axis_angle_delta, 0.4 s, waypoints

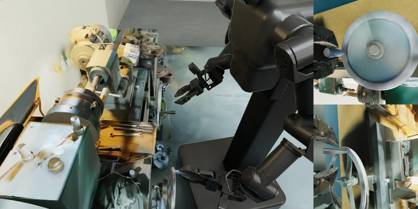R 236 -167 12, 74 -12 -66, -24 -97 -9, 53. L 306 220 -65, 87 -49 -4, 1 -7 100, 23. Camera 516 666 790, -15 -71 -68, -98 19 2

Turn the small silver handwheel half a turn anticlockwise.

right position: 0.0 0.0 0.0; rotation: -0.84 0.54 -0.07 0.4; gripper: 5.3
left position: 0.9 3.6 6.3; rotation: -0.92 0.23 0.32 26.6; gripper: 1.3
